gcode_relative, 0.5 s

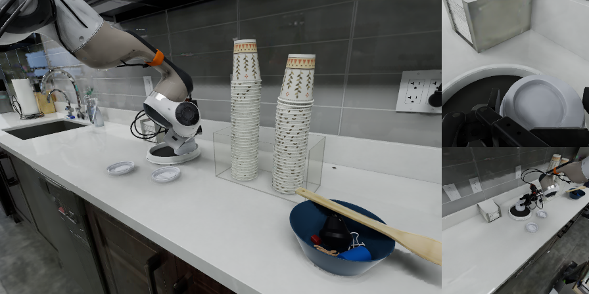R 779 132 83, 56 70 -43, 78 -63 -1, 88. Camera 130 -571 358, 75 57 -34, 59 -80 -5

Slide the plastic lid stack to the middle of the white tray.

G91 G1 X-0.3 Y-0.5 Z-0.2 A0.3 B-0.1 C0.0 S87.6
